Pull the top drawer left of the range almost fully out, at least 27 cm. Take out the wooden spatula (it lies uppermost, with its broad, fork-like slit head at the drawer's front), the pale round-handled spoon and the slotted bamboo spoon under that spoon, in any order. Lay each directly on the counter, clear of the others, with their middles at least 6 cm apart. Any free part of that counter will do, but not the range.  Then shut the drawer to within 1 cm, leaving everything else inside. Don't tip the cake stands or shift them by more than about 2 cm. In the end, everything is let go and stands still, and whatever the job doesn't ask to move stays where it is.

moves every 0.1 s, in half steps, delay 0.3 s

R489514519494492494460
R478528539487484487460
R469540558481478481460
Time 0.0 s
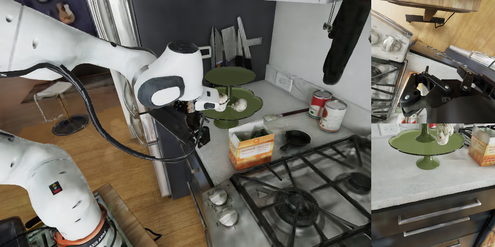C534 R493619389496597523435480573089e400513315

R463548568477474477469
R463552570475474475479
R465552570473472473489
R469552569473472473500
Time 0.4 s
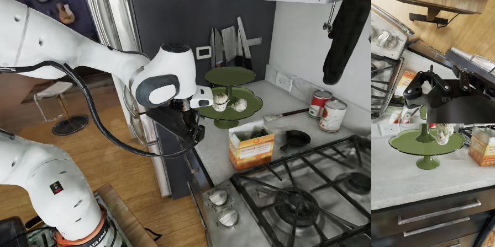C534 R489622394499598518428487568060e400513317

R469550569475472473500
R471550571475472473500
R471548573475470471500
R474546577475472471500
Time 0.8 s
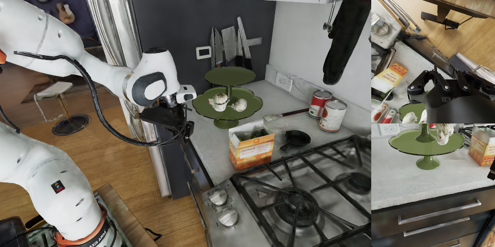C534 R483630405510599504417506556044e403511324

R476546579477472471500
R478546581481476473500
R480548583485480473500
R482548583487482473500
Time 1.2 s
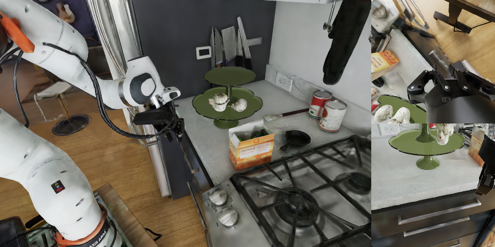C534 R476637414525597493412526539044e406511334

R480548583487482473500
R480548583483482471500
R480546583483480469500
R476546587482480467500
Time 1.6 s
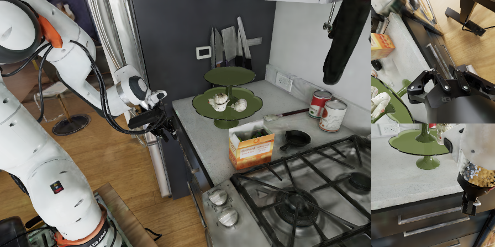C534 R470644425540591490412542524044e412512344

R472548589482478465500
R468550592482478463500
R468552592482476463500
R474552589482476461500
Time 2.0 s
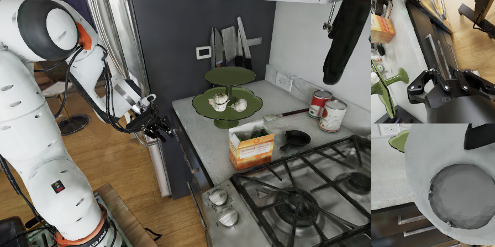C534 R465651435556582488418557508044e421515357

R480552585482476459500
R507556572487482469500
R531560561491488476500
R560554539495496486500
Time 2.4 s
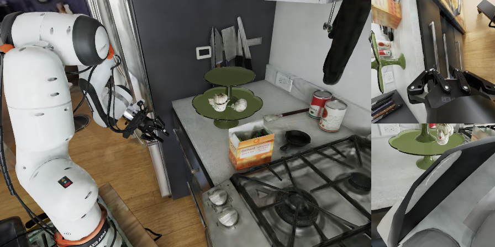C534 R460657446572569490431571491044e428523372

R573544525500500490500
R569530515502502494500
R547516512
R535512510
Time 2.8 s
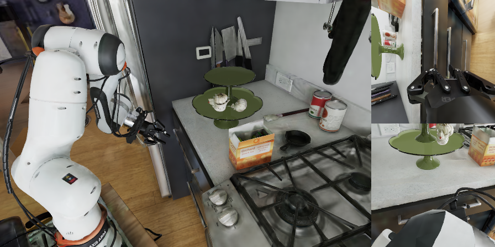C534 R462666452579560492439577481044e431533384

R529512511
R529514511
R528516509
R528518509
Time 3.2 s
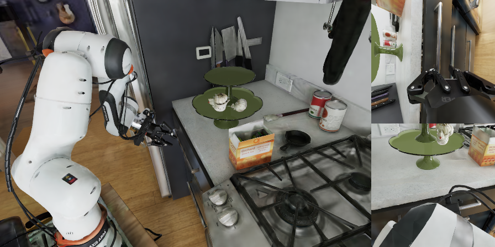C534 R469669452581558491441578481044e434536387

R526516509
R524516509
R524516509
R518512509
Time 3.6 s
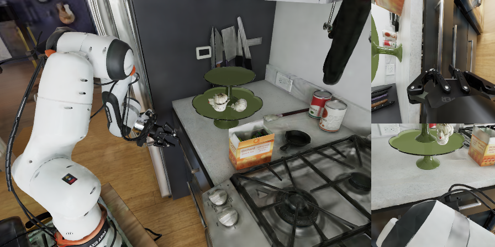C534 R472671452581558491441579481044e435537387

R514508509
R510506510
R509504512
R508504510
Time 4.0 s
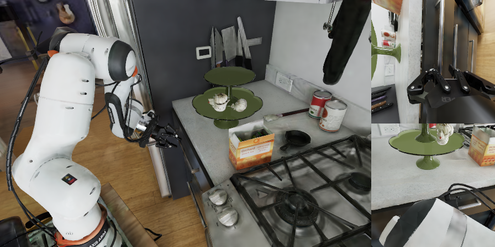C534 R474672452581558491441579481044e436538388

R508504510
R508504508
R506504506
R504502502
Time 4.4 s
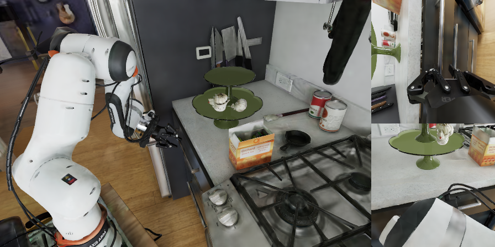C534 R475672453581558491441579481044e436538388

hold
hold
hold
hold
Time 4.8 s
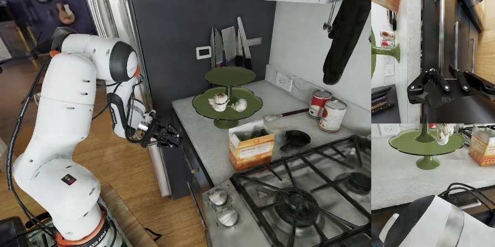C534 R476673453581559492441579482044e437538388

R500492500500500500460
R500486502500500500460
R500486502500500500460
R500486500500500500470
R472492491498500500480
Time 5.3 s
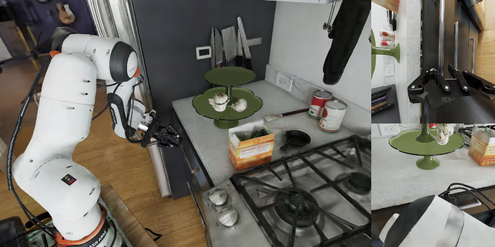C534 R476673453581559492441579482035e437538388

R445496483498500500485
R417496474498500500485
R392496467498500500485
R372496460
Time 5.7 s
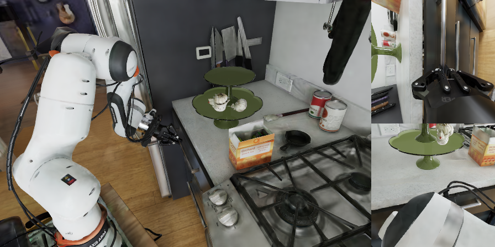C534 R477672454581558492441579483015e436538388

R364496458
R364496458
R370496460
R376496462
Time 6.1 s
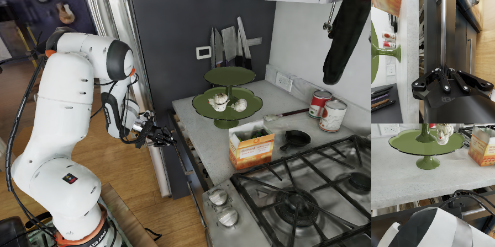C534 R468672451581558492442579483015e434537388

R382496463
R386498465
R386498465
R386498465
